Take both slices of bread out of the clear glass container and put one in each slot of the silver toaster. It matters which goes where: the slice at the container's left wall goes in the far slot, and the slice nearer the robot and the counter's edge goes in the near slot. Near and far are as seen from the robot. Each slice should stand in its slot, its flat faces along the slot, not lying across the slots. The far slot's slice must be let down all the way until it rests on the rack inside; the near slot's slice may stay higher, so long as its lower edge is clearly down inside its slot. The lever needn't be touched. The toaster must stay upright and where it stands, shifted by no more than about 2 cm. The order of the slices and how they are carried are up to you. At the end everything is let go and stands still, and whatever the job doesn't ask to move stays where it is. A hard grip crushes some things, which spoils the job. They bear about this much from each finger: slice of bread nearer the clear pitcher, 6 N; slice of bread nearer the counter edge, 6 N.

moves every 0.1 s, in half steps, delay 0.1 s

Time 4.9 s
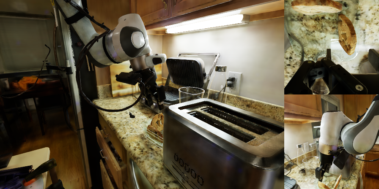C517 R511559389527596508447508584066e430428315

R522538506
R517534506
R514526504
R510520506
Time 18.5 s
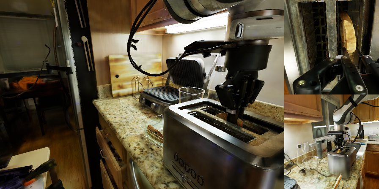C517 R551540328500600500590500543015e441431303

hold
hold
R500498500500500500505
R500498500500500500505
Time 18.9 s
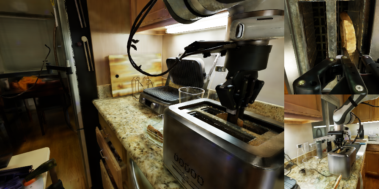C517 R551540328500600500590500544016e441431303

hold
hold
hold
hold
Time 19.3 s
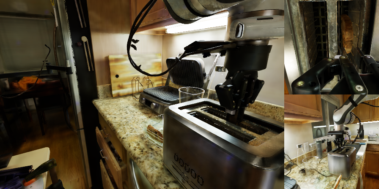C517 R551540328500600500590500544019e441431303

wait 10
R490470510
R478442522
R458432540
R435434551501498502500
R416448555
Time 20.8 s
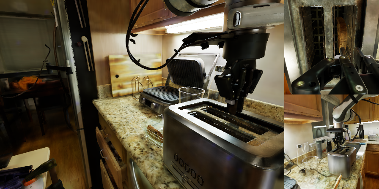C517 R550530334504600501589496546020e436429304

R401470557502498503500
R394484556502498503500
R391492555504496502500
R394500556504496502540
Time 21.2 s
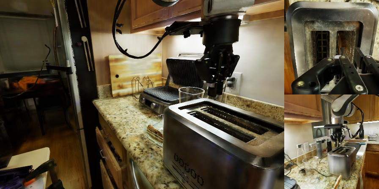C517 R540526342504600501587496550020e429426304

R395504558504496500540
R399510558506498499540
R400518559506498499540
R399524558505498497537
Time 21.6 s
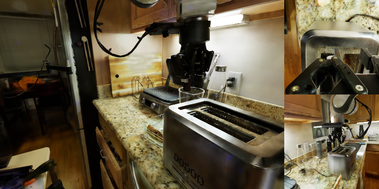C517 R528526353506600503584493554054e420423304

R403528556505496497528
R403538553505496497519
R407546551506496499510
R411552546506498499500
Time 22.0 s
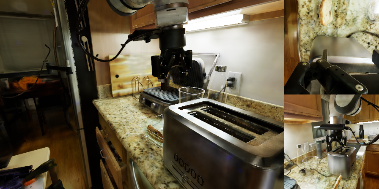C517 R518529362509599505581490558078e415422304

R421562538504498500500
R432564530503498498500
R443562521
R452556516503500501500
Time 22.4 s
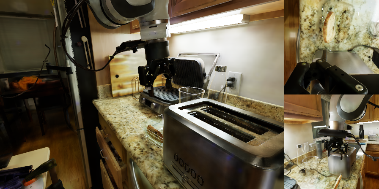C517 R509538369511599507578487561078e413422305

R465540506
R473538501
R479538500
R480540502
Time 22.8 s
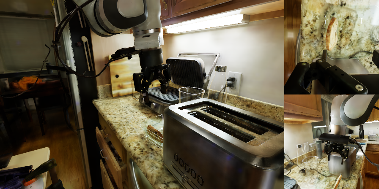C517 R507541370512599508577486562078e413422305

R480542502
R480540502
R482538501501504502500
R482536501
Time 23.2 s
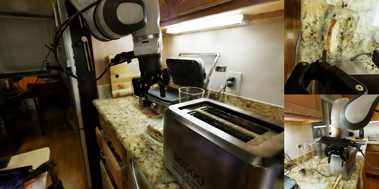C517 R507544370512599509577485562078e414422306

R482534501
R483528498
R485522497
R486518496
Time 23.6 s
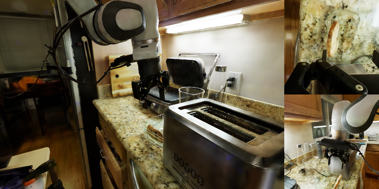C517 R506547371512599509577485562078e415423306

R486516496
R486516496
R486514496
R494510497
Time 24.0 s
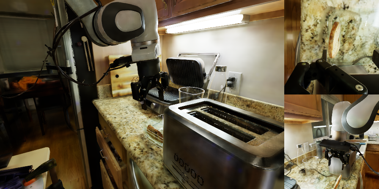C517 R505548371511599509578486561078e415423307

R498506497
R502502496
R502500496
R502498496
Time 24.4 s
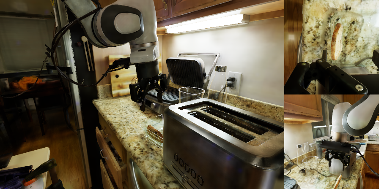C517 R504549371511599509579486560078e416423307

hold
hold
hold
hold
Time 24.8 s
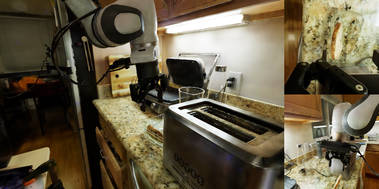C517 R504549370511599508579486560078e416423307

hold
R506518499
R511538496
R514560497
R515572498
R513562502
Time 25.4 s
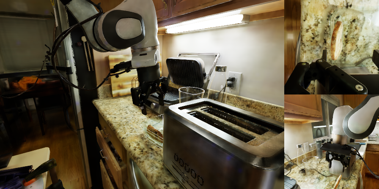C517 R506554370512599508578485561078e419424308

R509556504
R510546506
R510540506
R512534505
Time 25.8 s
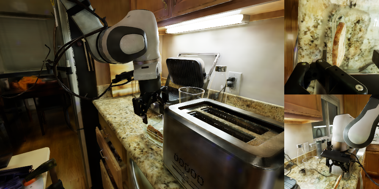C517 R506562370511599509578486561078e425426310

R511526503
R513522502
R513522502
R513522502
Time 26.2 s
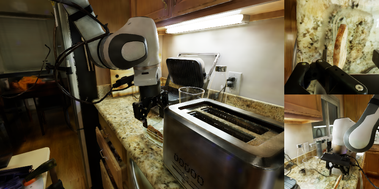C517 R506565370511599509578486561078e428427311

R514524504
R514520504
R514514504
R513510502
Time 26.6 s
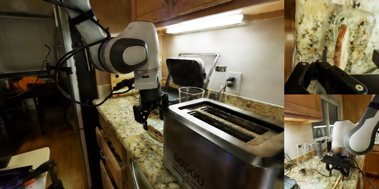C517 R507568370511599509578486561078e430428312

R511506503
R511504503
R508504502
R505504504
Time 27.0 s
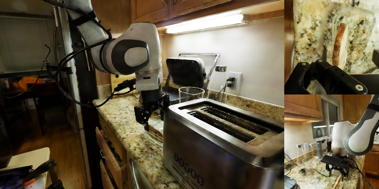C517 R508568370512599509579486560078e431428312

R500502504
hold
hold
hold
